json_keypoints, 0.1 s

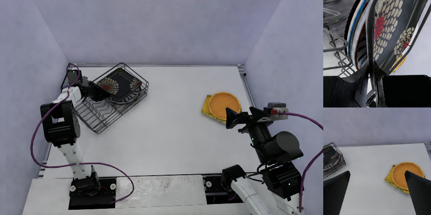R 186 -278 387, 99 12 3, 12 -98 -16, 92. L 459 270 106, 54 -49 -68, 52 -45 73, 7. Camera -154 27 963, 52 -4 -85, -3 -100 2
{"right": {"points": [66.9, -292.0, 383.4, 179.3, -223.1, 395.7, 192.8, -332.9, 378.3]}, "left": {"points": [394.1, 328.9, 188.3, 466.0, 264.2, 116.0, 452.0, 276.3, 96.3]}}

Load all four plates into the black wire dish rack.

{"right": {"points": [66.9, -292.0, 383.6, 179.2, -223.0, 396.0, 192.7, -332.9, 378.6]}, "left": {"points": [395.1, 327.8, 192.0, 472.1, 257.8, 127.6, 447.0, 279.7, 92.1]}}
